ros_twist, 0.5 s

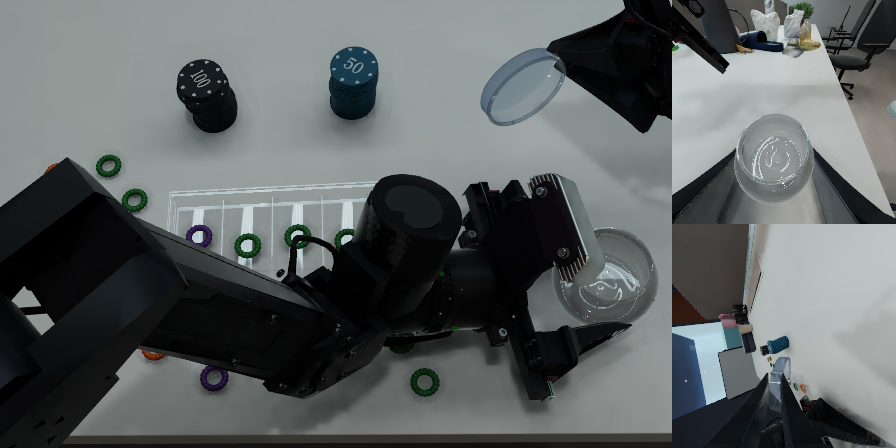R 427 -125 111, 47 73 -49, -26 -41 -87, 15. L 289 -144 19, 19 -92 -35, -98 -20 0, 75. Camera 5 3 685, 45 6 -89, 0 -100 -7

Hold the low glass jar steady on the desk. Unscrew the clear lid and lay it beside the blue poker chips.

right_twist: {linear: {x: 0.066, y: 0.056, z: -0.023}, angular: {x: 0.01, y: 0.00, z: 0.19}}
right_gripper: {position: 0.000}
left_twist: {linear: {x: 0.000, y: 0.000, z: 0.000}, angular: {x: 0.00, y: 0.00, z: 0.00}}
left_gripper: {position: 0.034}
